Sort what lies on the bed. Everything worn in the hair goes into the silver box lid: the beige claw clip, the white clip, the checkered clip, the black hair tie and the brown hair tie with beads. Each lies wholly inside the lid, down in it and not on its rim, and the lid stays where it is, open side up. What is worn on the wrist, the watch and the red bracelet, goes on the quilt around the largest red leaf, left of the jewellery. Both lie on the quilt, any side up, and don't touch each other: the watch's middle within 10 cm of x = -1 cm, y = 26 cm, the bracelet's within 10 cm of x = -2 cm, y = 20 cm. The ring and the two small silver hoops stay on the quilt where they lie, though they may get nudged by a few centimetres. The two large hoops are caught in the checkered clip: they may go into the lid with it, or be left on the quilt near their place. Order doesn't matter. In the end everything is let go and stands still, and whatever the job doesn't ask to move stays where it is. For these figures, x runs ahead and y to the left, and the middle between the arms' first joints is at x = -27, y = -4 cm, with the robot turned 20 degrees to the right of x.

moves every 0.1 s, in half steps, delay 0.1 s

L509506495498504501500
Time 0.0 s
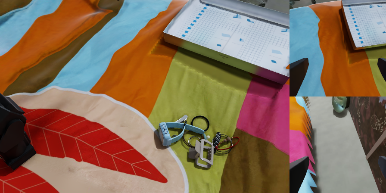C547 R661566244551565556576497435086 L487564398555562555573495432086

L533522479494512506500
L566546456489524512500
L591564429485534519500
L604580402482542524500
L602590378484546528500
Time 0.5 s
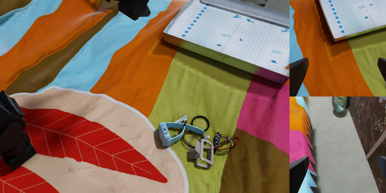C547 R661566244551565556576497435086 L500574388558572539560495420086

L592594360486548529500
L577596350489548531500
L555588355491544530500
L535574370494538527500
L519556400498530520500
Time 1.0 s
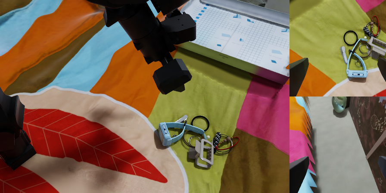C547 R661566244551565556576497435086 L519596353546588509525497403086

L510534438499518511500
L503514476499506504500
L501502497
hold
hold
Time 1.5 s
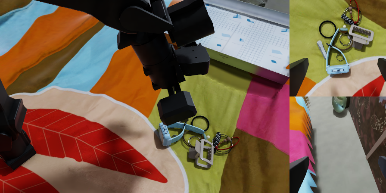C547 R661566244551565556576497435086 L520602343540592503515497401086

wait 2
L490546501497494516500
L461626502492484540500
L447648504490480549500
L465584503494488529500
L492518502500496506500
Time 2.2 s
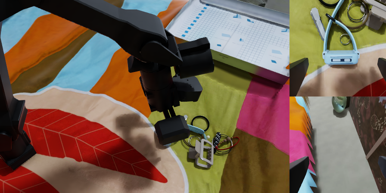C547 R661566244551565556576497435086 L513623343516599501526497403086

hold
hold
hold
hold
L502506499499500498486
L502510499499500498486
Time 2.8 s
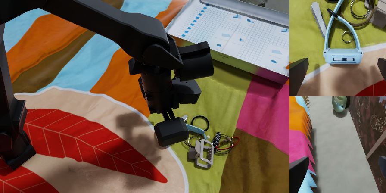C547 R661566244551565556576497435086 L513622343516599502526498403081

L502514499500500500495
L503512501500500500506
L503512501
L502510499
L500510500
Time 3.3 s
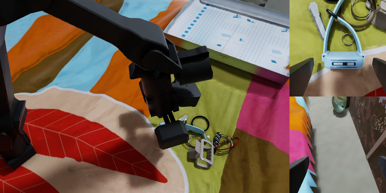C547 R661566244551565556576497435086 L514625343517598502526498403073

L502510499
L502510499
L503510501
L502510499
L501510502
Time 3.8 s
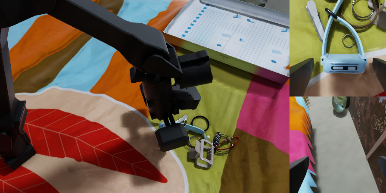C547 R661566244551565556576497435086 L514628343517598502526498403072

L500510500
L502508499502500499500
L503506501
hold
hold
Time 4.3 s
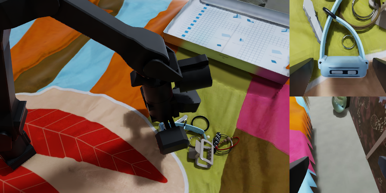C547 R661566244551565556576497435086 L514629343518598502525498403072

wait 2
L500500500500500500495
L500500500500500500495
L500500500500500500490
L500500500500500500490
L501500497500500500490
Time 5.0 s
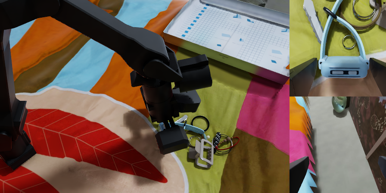C547 R661566244551565556576497435086 L514629343518598503525498403058

L500500500500500500490
L501498502499500498495
L500500500500500500490
L500502500500500500490
L500500500500500500495
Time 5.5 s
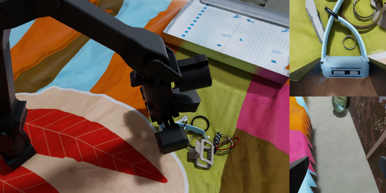C547 R661566244551565556576497435086 L514629343518598503525498403051

L500500500500500500490
L500498500500500500495
L500500500500500500495
L500488500500502500495
L500474500500500500505
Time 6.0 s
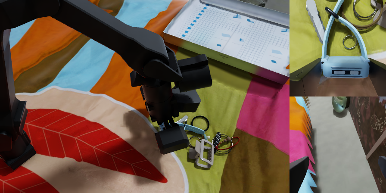C547 R661566244551565556576497435086 L514629343518598503525498403050

L502468499
L502468499
L500470500
L501470502
L501476502
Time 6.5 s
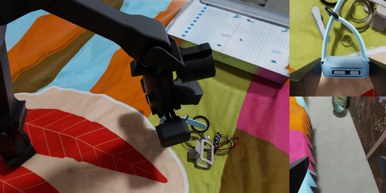C547 R661566244551565556576497435086 L514621343517598503525498403051

L500488500
hold
hold
hold
L496498499
L478490490502502499500
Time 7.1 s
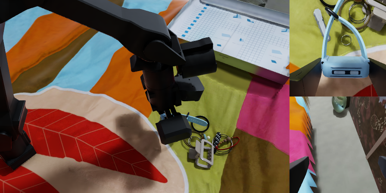C547 R661566244551565556576497435086 L514620343518598503525498403051

L456482480504502501500
L435476474509502501500
L418476473511504501500
L404478476512504498500
L393484479512504498500
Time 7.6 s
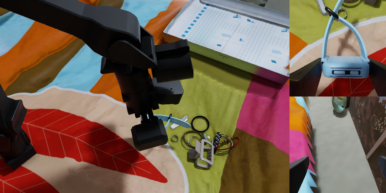C547 R661566244551565556576497435086 L498614337518598509521505402051

L390494484514504498500
L393502492514506498500
L398510501514506498500
L408516508511504496500
L423522509511504496500
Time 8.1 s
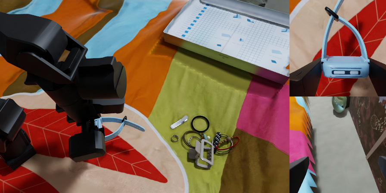C547 R661566244551565556576497435086 L474614336521596518518515403051

L438524511509502495500
L457520509507502496500
L475512508
L490504503
hold
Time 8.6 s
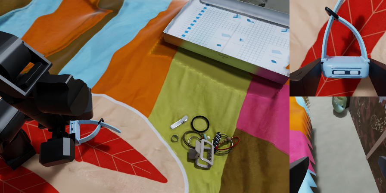C547 R661566244551565556576497435086 L462618338525594524517520403051

hold
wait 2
L503518501
L505550509499502498500
L503560510
L500536506
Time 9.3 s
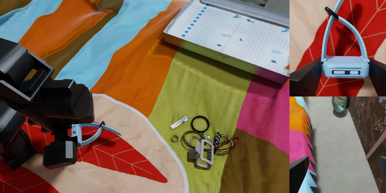C547 R661566244551565556576497435086 L462624339525594524516520403051

L501510502
hold
hold
hold
L497498499500500500514
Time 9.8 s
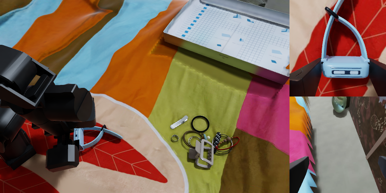C547 R661566244551565556576497435086 L462626339526594523516520403051

L499494498499500498513
L494486495500500500509
L494476494
L494470494
L492470494
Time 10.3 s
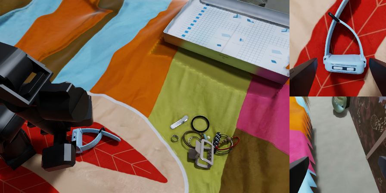C547 R661566244551565556576497435086 L461622338526594523516519403064

L492472494
L492474494
L497484497
L499494498
hold
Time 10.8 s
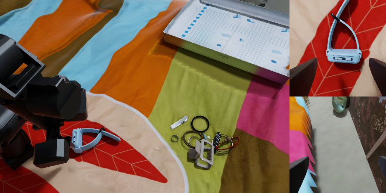C547 R661566244551565556576497435086 L460618337526594523516519403064

hold
hold
hold
L504498499
L518492492497504499500
L539486484494508500500
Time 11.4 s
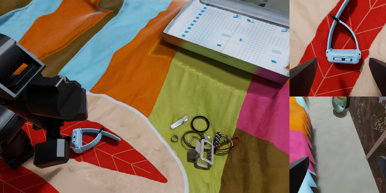C547 R661566244551565556576497435086 L461617336526594523516519403064

L560482477490510501500
L581480472487514500500
L599480473487516500500
L614484475487518498500
L626492481486518496500
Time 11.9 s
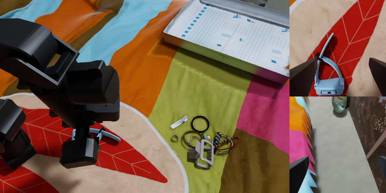C547 R661566244551565556576497435086 L479613331527595511506510401064

L634502487486520494500
L637510495489520491500
L633516504490520488500
L623522512490518488500
L608524518491516490500
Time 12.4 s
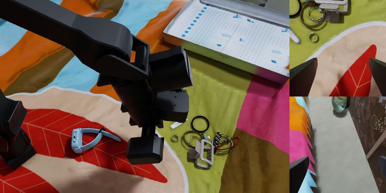C547 R661566244551565556576497435086 L515617331535594495489499401064

L588524519494514489500
L564522516497512490500
L538516509498508494500
L516506503
L504502501
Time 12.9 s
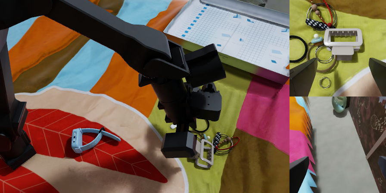C547 R661566244551565556576497435086 L529622334539591489480497402064

hold
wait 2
L503504497498500501495
L503508497499500503495
L504510499501500502490
L504510499500500500490
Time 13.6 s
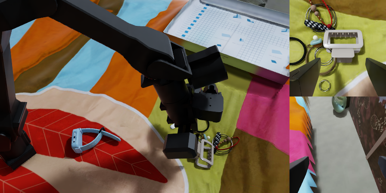C547 R661566244551565556576497435086 L529623334538592488480496402056

L504508499500500500495
L504508499
L504510499500500500496
L504510499500500500494
L502510499
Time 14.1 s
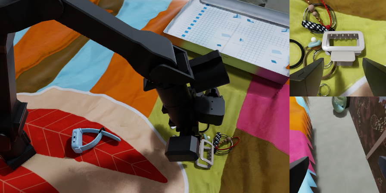C547 R661566244551565556576497435086 L531625334538592488480496402044

L502510499499500503505
L504510499
L504508499
L504508499
L502506499
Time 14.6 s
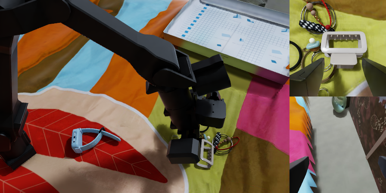C547 R661566244551565556576497435086 L531627333537592488480495402046

hold
hold
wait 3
L501500502500500500495
L500500500500500500495
L500500500500500500492
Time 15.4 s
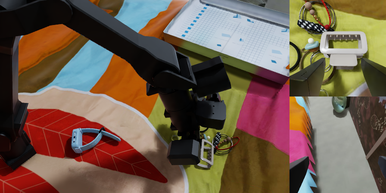C547 R661566244551565556576497435086 L531628333537592488480495402041

L500500500500500500492
L501500502500500500495
L500500500500500500492
L499500498500502500495
L500500500500500500495
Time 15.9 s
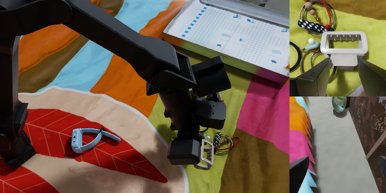C547 R661566244551565556576497435086 L531628333537592488480495402032

L500496494500500500492
L497496484500500500495
L495492478500500500495
L494490481500500500506
L497494490
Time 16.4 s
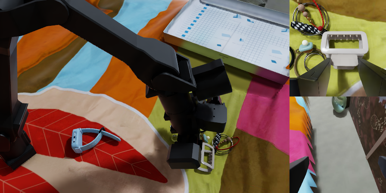C547 R661566244551565556576497435086 L531627330537592487479495402031

L497488490
L494480489
L495472491
L498470494
L499468498
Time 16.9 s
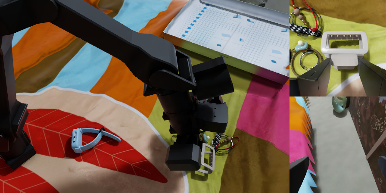C547 R661566244551565556576497435086 L530622328537592487479495402031

L501468497
L499482498
L500494500
hold
hold
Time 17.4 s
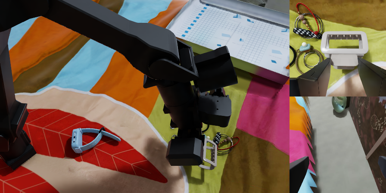C547 R661566244551565556576497435086 L530618327537592487479495402031

hold
L507494510501496497500
L527474538500486494500
L548446573500474487500
L562422611501464483500
L561406642502456479500
L552392664503452476500
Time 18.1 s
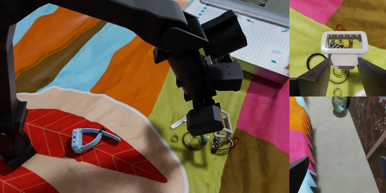C547 R661566244551565556576497435086 L542604347549587498502497400031

L535384678504450474500
L514386678505450475500
L494394668505452477500
L480406643506460479500
L477428606503470484500
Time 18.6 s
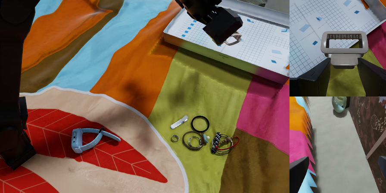C547 R661566244551565556576497435086 L545580386561576524539497408031

L485456566503482491500
L493482525501492496500
L499498504
hold
hold
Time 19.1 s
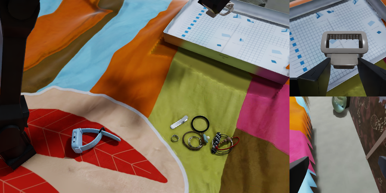C547 R661566244551565556576497435086 L543573397562572532550496413031

hold
L510512518500498500500
L525542567500490500500
L536578623502482499500
L534602655502478499500
L523604646501480497500
L510574599501486497500
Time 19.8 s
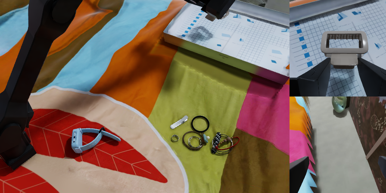C547 R661566244551565556576497435086 L549590421558572539560496420031

L502532541
L502502508
hold
hold
hold
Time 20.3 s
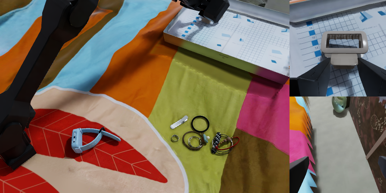C547 R661566244551565556576497435086 L550597430557571542563496422031

hold
L499498498500500500514
L497498497500500500511
L497496497500500500507
L498498501
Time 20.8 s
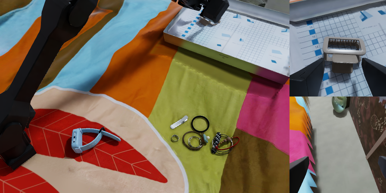C547 R661566244551565556576497435086 L550597429556571542563496422043

L502500499
hold
hold
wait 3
L503472463498506501500
L507412382497520503500
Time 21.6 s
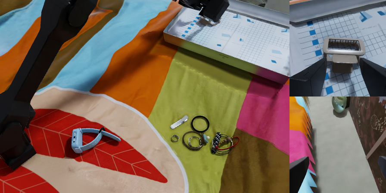C547 R661566244551565556576497435086 L550596429556571542563496422040

L499368318497530505500
L489382340499526503500
L489446424498512501500
L494492487
L497506505
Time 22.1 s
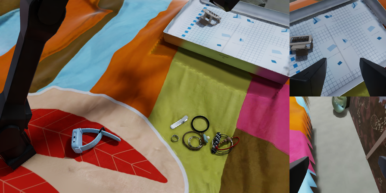C547 R661566244551565556576497435086 L549574400561573531550495413040

hold
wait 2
L509512482499502503500
L528556437489504512500
L546608379480508523500
L550652325475512535500
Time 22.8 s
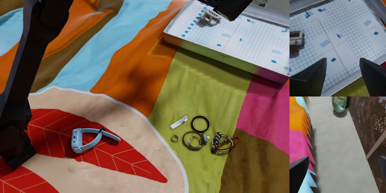C547 R661566244551565556576497435086 L554584389556579525548493412040

L532672295478512543500
L506668291485512545500
L482648309490510543500
L469618348496508535500
L473570408500504521500
